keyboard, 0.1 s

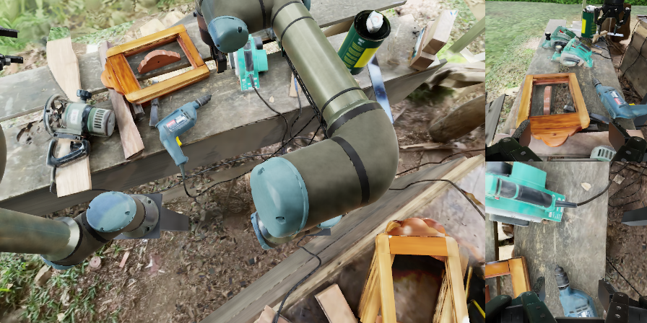R -75 742 526, -2 100 -1, 32 -1 -95, 63. L -612 647 504, 73 62 30, 39 0 -92, 88. Camera 1007, 1 96 26, 100 -1 0

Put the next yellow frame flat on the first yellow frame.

R> d28 r5 s7 e2 x1
